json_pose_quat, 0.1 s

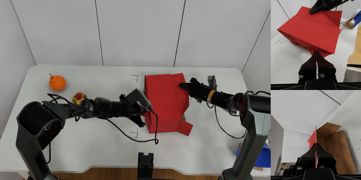R 435 -187 159, 61 74 -27, 4 -37 -93, 3. L 308 -14 147, 39 -65 -66, -85 -52 0, 0. Camera -235 9 980, 62 1 -79, 2 -100 0
{"right": {"position": [0.435, -0.187, 0.159], "rotation": [0.535, -0.780, 0.167, -0.280], "gripper": 0.003}, "left": {"position": [0.308, -0.014, 0.147], "rotation": [0.205, 0.793, -0.445, 0.361], "gripper": 0.000}}

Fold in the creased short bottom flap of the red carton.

{"right": {"gripper": 0.000}, "left": {"position": [0.301, -0.005, 0.132], "rotation": [0.196, 0.799, -0.441, 0.358]}}
